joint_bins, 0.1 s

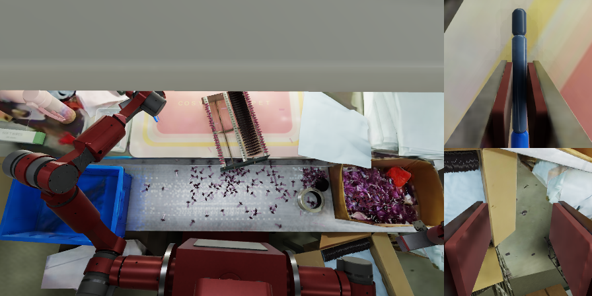R joints 95 48 -73 -115 123 107 9, 174 -644 225, -14 -44 -89, 32 -87 38, 36. L joints -59 84 72 -87 -144 55 -65, 636 368 189, 28 21 -94, 57 -82 -1, 8. Torso joints 386. Base. Camera 222 31 1036, 28 2 -96, 6 -100 0

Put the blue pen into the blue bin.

128 128 128 128 128 128 128 100 128 126 124 130 130 132 127 0 128 128 128 128
